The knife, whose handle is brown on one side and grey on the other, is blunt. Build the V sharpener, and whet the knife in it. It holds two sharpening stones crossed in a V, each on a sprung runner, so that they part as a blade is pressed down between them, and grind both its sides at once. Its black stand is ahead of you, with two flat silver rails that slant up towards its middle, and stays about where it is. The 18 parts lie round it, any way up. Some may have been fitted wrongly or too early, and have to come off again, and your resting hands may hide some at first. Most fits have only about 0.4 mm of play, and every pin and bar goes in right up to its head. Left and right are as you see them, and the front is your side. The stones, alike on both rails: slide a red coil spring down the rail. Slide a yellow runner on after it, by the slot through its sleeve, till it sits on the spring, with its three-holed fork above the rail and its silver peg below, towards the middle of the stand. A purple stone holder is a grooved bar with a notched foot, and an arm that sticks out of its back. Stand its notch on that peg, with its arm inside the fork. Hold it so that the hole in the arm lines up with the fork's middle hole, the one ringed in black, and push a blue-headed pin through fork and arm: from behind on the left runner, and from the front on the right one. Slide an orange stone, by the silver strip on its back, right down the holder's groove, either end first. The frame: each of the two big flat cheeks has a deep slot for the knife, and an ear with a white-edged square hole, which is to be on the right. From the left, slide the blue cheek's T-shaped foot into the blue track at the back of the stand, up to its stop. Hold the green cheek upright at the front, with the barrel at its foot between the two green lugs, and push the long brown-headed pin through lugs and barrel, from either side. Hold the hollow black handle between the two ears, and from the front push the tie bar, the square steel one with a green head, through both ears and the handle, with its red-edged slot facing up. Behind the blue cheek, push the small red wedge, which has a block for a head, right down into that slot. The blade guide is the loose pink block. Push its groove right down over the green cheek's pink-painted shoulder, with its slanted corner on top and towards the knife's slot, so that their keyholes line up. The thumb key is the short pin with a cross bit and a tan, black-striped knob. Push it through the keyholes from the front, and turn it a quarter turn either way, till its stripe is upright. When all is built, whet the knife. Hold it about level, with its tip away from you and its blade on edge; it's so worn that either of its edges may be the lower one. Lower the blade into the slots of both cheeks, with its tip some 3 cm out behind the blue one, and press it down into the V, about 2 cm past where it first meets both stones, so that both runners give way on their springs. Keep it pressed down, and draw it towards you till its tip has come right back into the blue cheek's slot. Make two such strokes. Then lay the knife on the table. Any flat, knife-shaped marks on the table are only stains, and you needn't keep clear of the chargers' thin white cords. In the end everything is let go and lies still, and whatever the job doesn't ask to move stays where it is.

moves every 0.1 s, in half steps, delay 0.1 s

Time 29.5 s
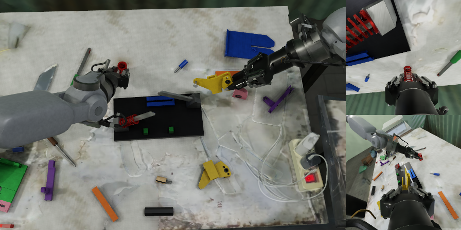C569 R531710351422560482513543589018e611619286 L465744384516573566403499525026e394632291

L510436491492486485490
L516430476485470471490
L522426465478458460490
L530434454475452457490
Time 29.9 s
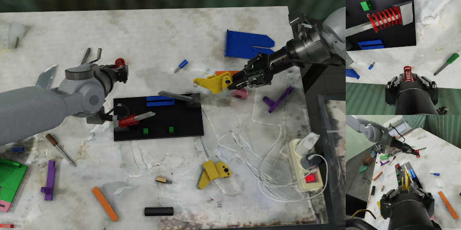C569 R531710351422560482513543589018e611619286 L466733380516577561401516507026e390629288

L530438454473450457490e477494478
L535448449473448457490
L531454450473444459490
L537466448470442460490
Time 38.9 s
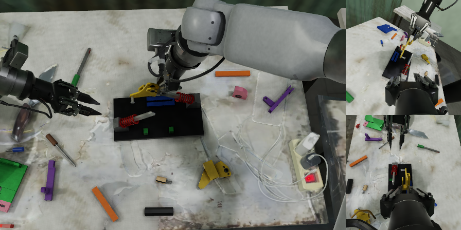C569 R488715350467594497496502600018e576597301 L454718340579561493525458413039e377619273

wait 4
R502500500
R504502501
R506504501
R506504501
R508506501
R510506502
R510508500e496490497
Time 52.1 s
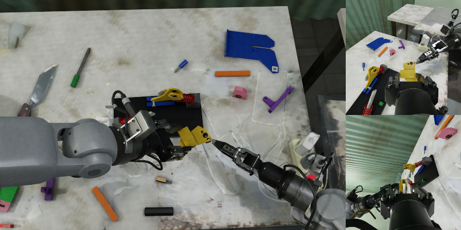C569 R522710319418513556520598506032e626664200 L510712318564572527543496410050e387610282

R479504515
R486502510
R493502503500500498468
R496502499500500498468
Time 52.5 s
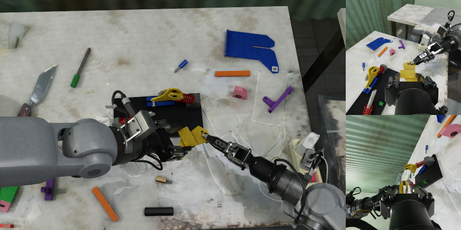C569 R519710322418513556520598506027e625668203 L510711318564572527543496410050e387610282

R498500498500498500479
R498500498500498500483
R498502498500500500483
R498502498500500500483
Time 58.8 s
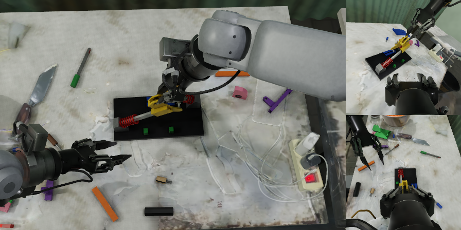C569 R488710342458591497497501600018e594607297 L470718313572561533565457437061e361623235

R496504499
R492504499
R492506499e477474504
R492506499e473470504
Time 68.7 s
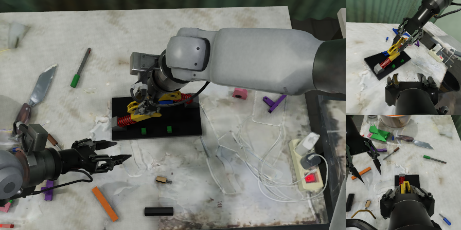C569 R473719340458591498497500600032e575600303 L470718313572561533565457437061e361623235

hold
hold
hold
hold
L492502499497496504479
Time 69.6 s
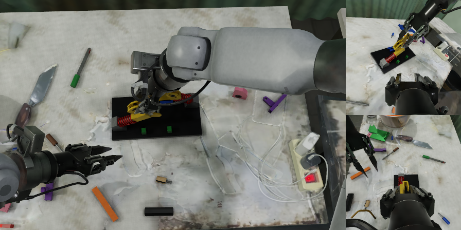C569 R473719341458591499498500600032e575600303 L464720311565569533572459444041e360625229

L414506471485474530500
L408506468485472530500
L406508468487472530500
L404516469489470531500
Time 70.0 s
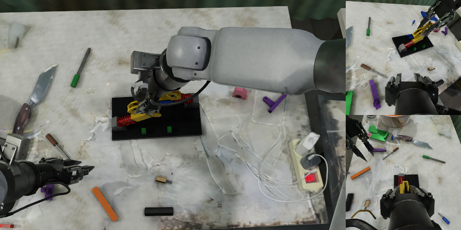C569 R473719341458591499498500600032e575600303 L444723304541585534589471465041e360630214

L401526463486470532500
L414534467487472528500
L425538475491476527500
L446540485492482521500
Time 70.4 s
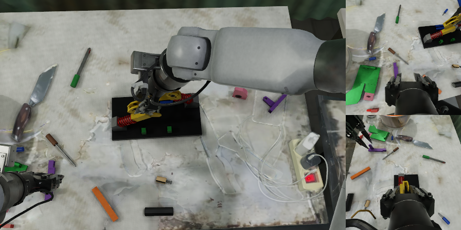C569 R473719341458591499498500600032e575600303 L424729299513593533599490487041e361628210

L464542488493486515500
L476534496496490510500
L487526494497494506500
L494514497
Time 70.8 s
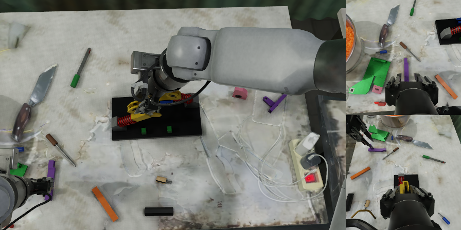C569 R473719341458591499498500600032e575600303 L417736297501595531600500497041e360628215

L498506498
hold
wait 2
L500512502
L499522506
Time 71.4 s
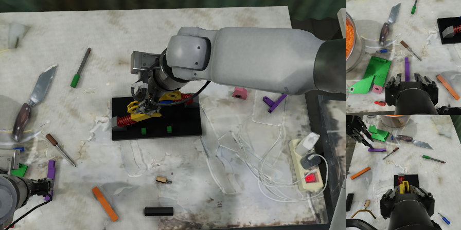C569 R473719341458591499498500600032e575600303 L416737297500595531600501498041e360628217

L501536508
L502546513
L500546510
L499538508
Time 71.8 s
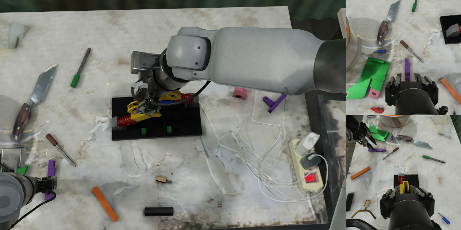C569 R473719341458591499498500600032e575600303 L417744300500595531600501498041e360629223

L499526504
L500516502
L500508500500502498460
L502502500500502498460
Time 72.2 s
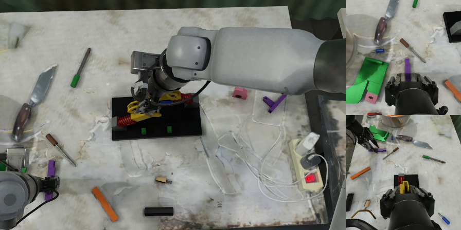C569 R473719341458591499498500600032e575600303 L417749301500595531600501497035e360629228

L498500498500500500471e501492506
L498500498500498500483e501492508
L500500498500500500483
L502500498500500500483
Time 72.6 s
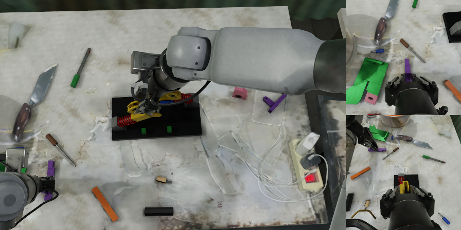C569 R473719341458591499498500600032e575600303 L416749301501595531600500498018e360628228

hold
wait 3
L502488498
L502474498
L487462518505504505490
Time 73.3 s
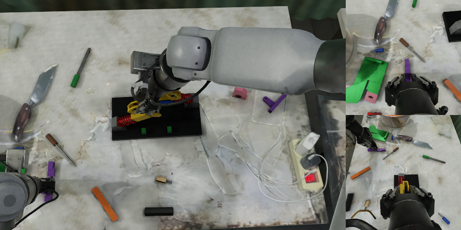C569 R473719341458591499498500600032e575600303 L417748300500595530600500497018e360628227

L474458534511506508490
L454458557520512516490
Re490488500 L441458575527516523490
Re488488500 L440452587530518525490
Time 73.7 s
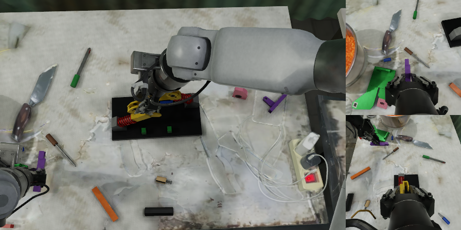C569 R474719341458591499498500600032e575600303 L410740308495592540599510490018e360628223

L443448594534520526490
L453440596534522526490
R496500497 L462438591534522526490
R496500497 L476430591536524526490
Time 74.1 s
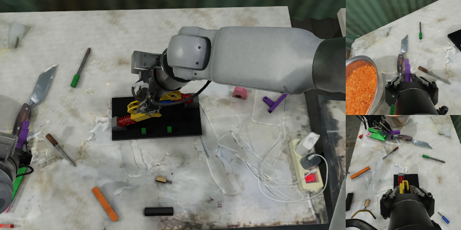C569 R474719341458591499498500600032e574598303 L400729327486577562592533480018e360628221

L485428587534524526490
L498426581534526526490
L509420581536526524490
L522420571534528524490
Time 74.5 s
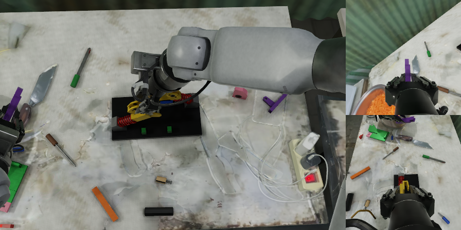C569 R474719341458591499498500600032e574598303 L398714345487555582579555475018e360628222

L529420566534528524490
L541418558535530522490
L548418551535530522490
L558420540535530522490
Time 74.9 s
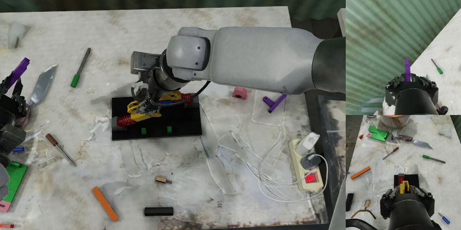C569 R473719341458591499498500600032e573598303 L406696358500531595563574476018e360628225

L565420533535532522490
R504488501 L574426521535532520490
R510476500 L577430513533532520490
R520462499504500501500 L585438502531534520490
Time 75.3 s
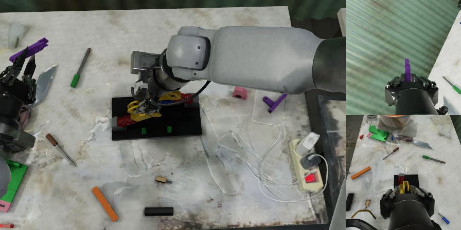C569 R474718341458591499497500600032e574597302 L422680364520507598545588484018e360628230

R525454498506498499500 L586440494533534520490
R527454495529492497500e535452463 L588448483533536520490
R528458489547486496500 L591456475531536520490
R530462469559478498500 L591464465529536519490
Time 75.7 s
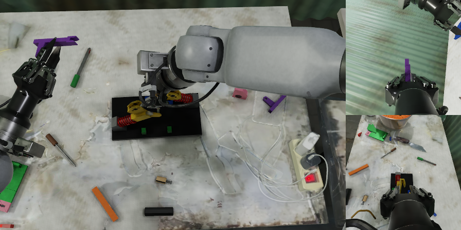C569 R479708342458590512495484599032e580590296 L442668361546489588529596496018e361627235

R530464465565474499500 L593468457529536519490
R532470457565468501500 L588478448527536519490
R532472457565466501500 L589484442527538519490
R533476459562464503500 L584494435527538519490
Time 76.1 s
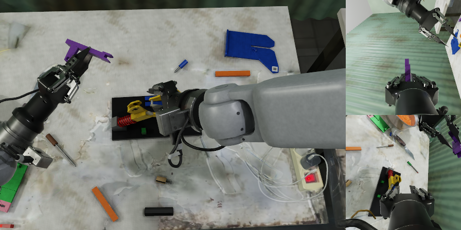C569 R484700339452575546477439576032e591584287 L462662351570481569516598510018e362626241

R531478459562460505500e553522475 L579502430525538519490
R533482461558456506500e555526475 L574514425523538520490
R537486464554454505500 L570518421525538520490
R538486470550450504500 L563528417525538519490
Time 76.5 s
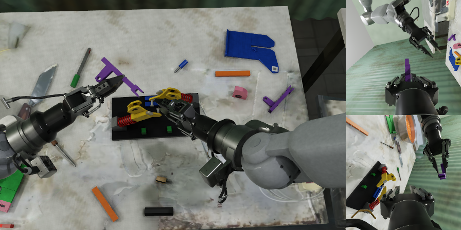C569 R489693331432547556463412529032e600587282 L479664334589482542507597525018e364626247

R539486476548448504500 L557536414523538518490
R542486481544444503500e520510489 L549546415521538520490e509506528
R540488480540438501500e515512494 L543552412519540521490e511506528
R540488482535436498500 L535556417519538519490
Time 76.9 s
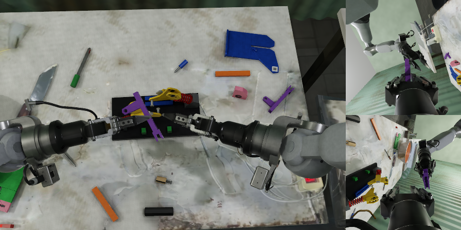C569 R495688321410527533466408481032e603588280 L491673315599492512503592539018e366626254

R536488482529432497500 L531560416521538520490
R530490477522430492500 L521566424517534519490
R529494474518428487500e458498533 L515562434515532519490
R519494473511434484500e458500533 L511554449512526514490
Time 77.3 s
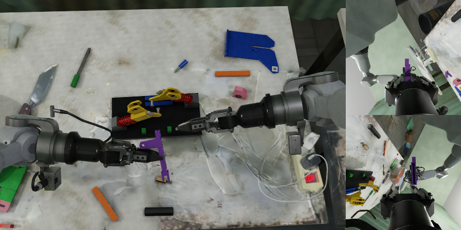C569 R502686312404527488482414452032e597587285 L497686298599506485502587550018e369625261

R512496478505442483500 L509542461510520512490
R502498476501454482500 L504532476507512507490
R497504481499466484500e466502523 L502520486503508505490
R497504483500478490500e494512511 L501510494
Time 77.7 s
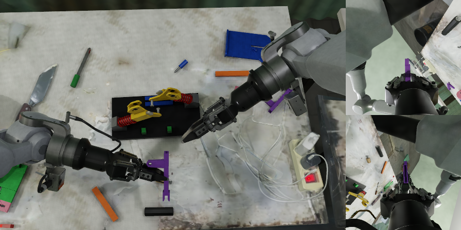C569 R505685305420538453493417445032e587586291 L498694290595515473503584555018e372625267

R493502491501486494500
R499502496499494496500
Re506508503
R502502502e512510500
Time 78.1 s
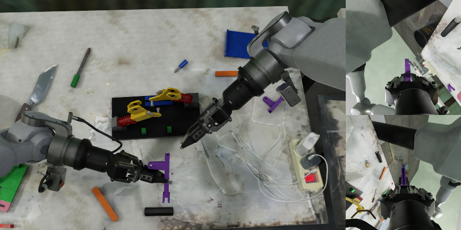C569 R504685302427541446494417445032e585587292 L498694289595516472503584555018e373625267

R499504504
R499504504
R501504504
R501504504
R502504502
R502504502
R502502502
R502502502
R502504502
R502504502
R492508497
R485512491
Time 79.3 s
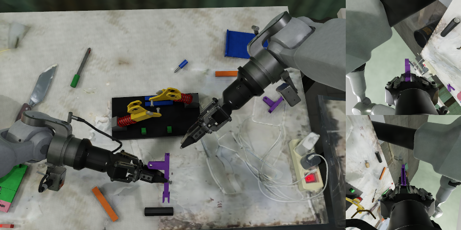C569 R504685302426541446494417445032e586588292 L498694289595516472503583555018e373625267

R473518479e516516503
R466522474e518522503
R470518473
R473514477
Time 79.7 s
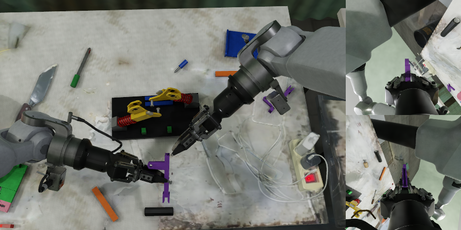C569 R499688299427541446493417445032e588590293 L498694289595516472503583555018e373625267

R482512485
R488508490e512514500
R494506497502500500468e514512498
R498502500502500502468
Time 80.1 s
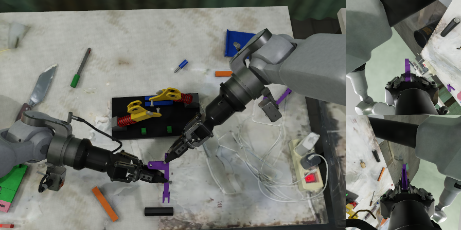C569 R496690296427541446494417445027e588592294 L498694289595516472503583555018e373625267

R500502500500500500478
R500502500500500500484
R500502500500500500484
R500502500500500500484
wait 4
L500498502500500500514
L500498502500500500513
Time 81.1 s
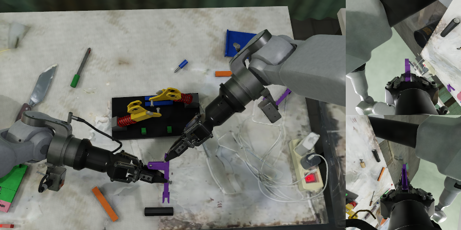C569 R495690296426541446494417445018e589592294 L498695289595516472503584555018e373625267

L500498500502500500511
L500500500
hold
hold
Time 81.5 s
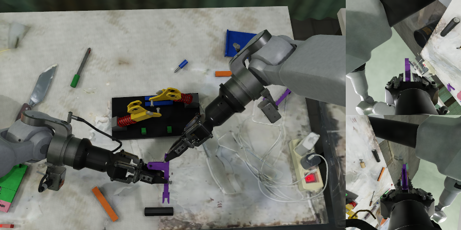C569 R495690296426541446494417445018e589592294 L498694290595516472503583555029e373625267

hold
L487498504
L475496506
L455494515
L442494519
L450498518
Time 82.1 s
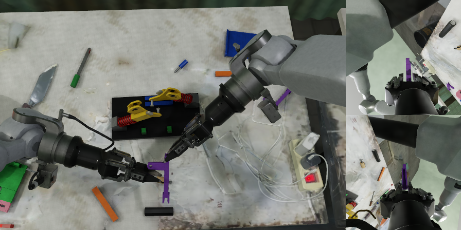C569 R495690296426541446494417445018e589592294 L492693291594515471503583556029e371624264

L465500514
L483500505
L493502503
hold
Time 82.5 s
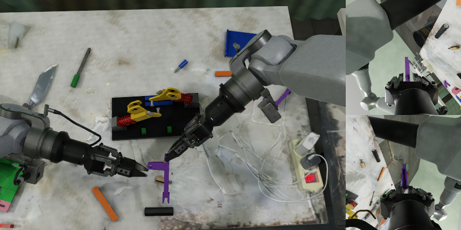C569 R495690296426541446494417445018e589592294 L487692293595516472503583556029e370623262

hold
L485500504498500500505
L474498508498498500505
L453498526501498506500
L439498536502498511500
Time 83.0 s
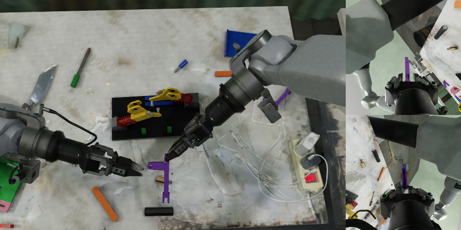C569 R495690296426541446494417445018e589592294 L483692294595516472502584555033e369623261

L459508576509494528500
L483522601513492543500
L507518613519496546500
L519520615521496546500
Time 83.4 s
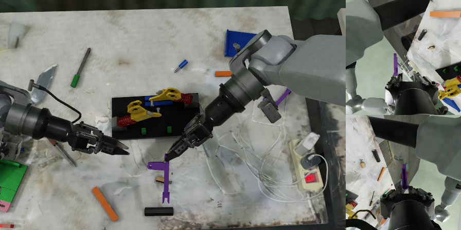C569 R495690296426541446494417445018e589592294 L476696309589539477481578559033e371617262

L530522613523496544500
L536522610524496541500
L540526608522494538500e579442574
L542530611524494539500e592440577
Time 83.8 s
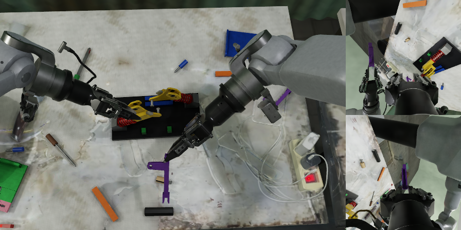C569 R495690296426541446494417445018e589592294 L482702332573567489457559568033e381608274

L540536608524496539500
L543536607525494535500
L549542608525494533500
L552546602523494530500e619484565
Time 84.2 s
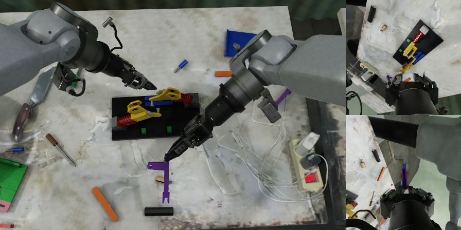C569 R495690296426541446494417445018e589592294 L490709355553585506441532574033e400601289

L554552602524494528500e625494562
L545558603526494529500
L544568587519494521500
L543578566514496515500
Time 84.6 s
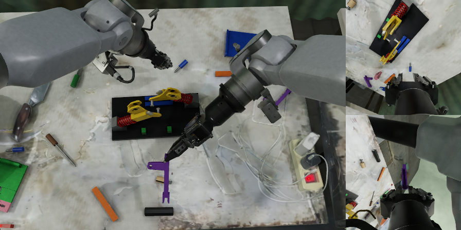C569 R495690296426541446494417445018e589592294 L500720376534591523433506574033e422602300

L535574546507496507500
L526570527
L513550516
L509536510
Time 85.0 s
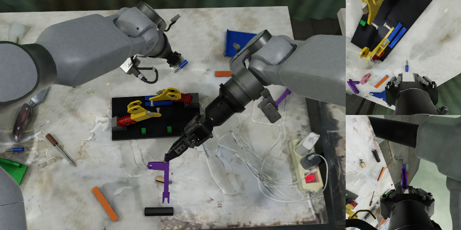C569 R495690296426541446494417445018e589592294 L506733384529591528432500573033e433613306

L505516505e497526504
L504506501e492516501
L504500499
hold
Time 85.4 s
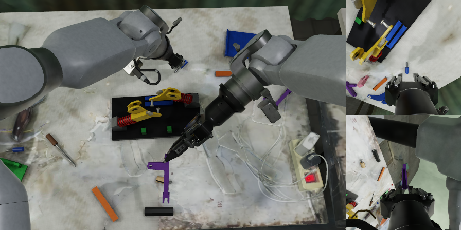C569 R495690296426541446494417445018e589592294 L507737385529592528432500573033e434617307

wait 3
L504510503
L507520507
L513536508
L516546511
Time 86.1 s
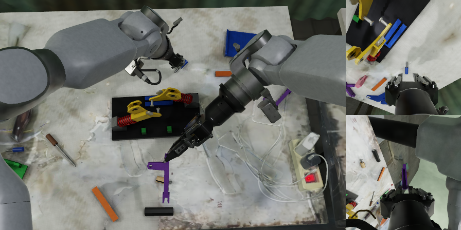C569 R495690296426541446494417445018e589592294 L508739386529591528431500573033e435620308

L514544511
L512536510e511544504
L509522508e502536502
L510514504
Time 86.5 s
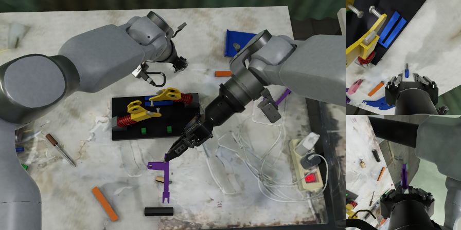C569 R495690296426541446494417445018e589592294 L510747388529592528432500573033e439627309

L504506503502500500466
L502502500502500500466
L507500497500502500477
L504500499500502500488
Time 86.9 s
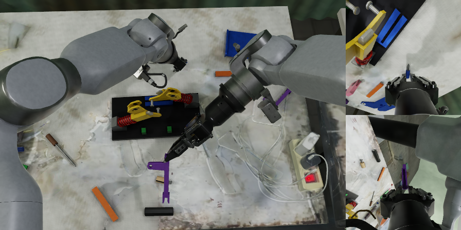C569 R495690296426541446494417445018e589592294 L510748389529591528431499573012e439629309

L504500499500500500488
L504500499500500500488
L505500497
L505500497
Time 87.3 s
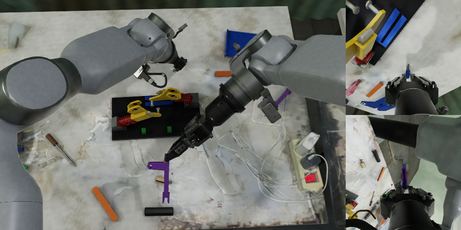C569 R495690296426541446494417445018e589592294 L510748389529591529431499573012e439629309

L505500497
L505500497
L505500497
L505500497
L505500497
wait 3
L502486500
L502472500
L494446499499496496490
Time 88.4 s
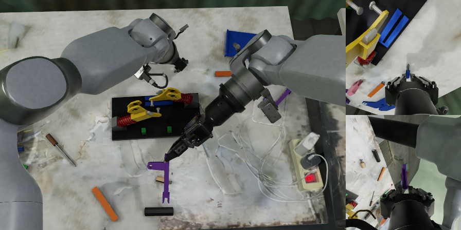C569 R495690296426541446494417445018e589592294 L511747388529592528432499573012e438628308

L485430495497492491490
Re513508496 L467412480495482483490
Re515510496 L457404464492474474490
L444410450487468467490
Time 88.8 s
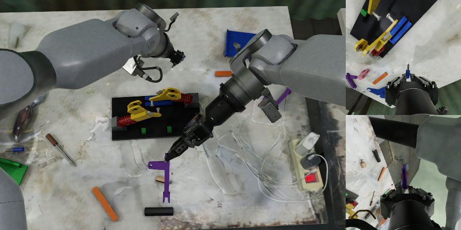C569 R496690296427541446494417445018e590593293 L507733385534590528425508566012e427620305

L441420441484466465490
L432434434482466462490
L432442434480466460490
L427456431476466459490e387496414
